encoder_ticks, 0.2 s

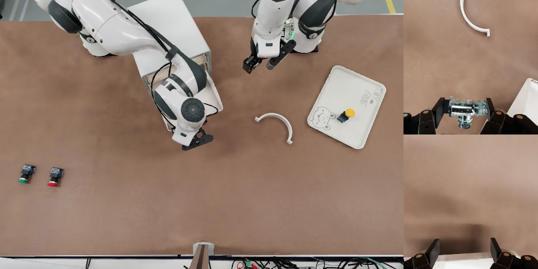R joints 33 49 13 -71 -6 106 24, 503 -55 90, -21 -11 -97, 37 -93 3, 74. L joints -33 -16 -13 -141 -7 124 -86, 303 209 246, -4 -3 -100, 72 -69 -1, 61. Camera 867 25 1045, -33 -2 -94, 0 100 -3
2427,2603,2192,1245,1976,3252,2321,74,1676,1868,1898,448,1967,3456,1066,61

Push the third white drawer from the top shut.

2420,2621,2204,1251,2005,3204,2306,74,1676,1868,1898,448,1967,3456,1066,20
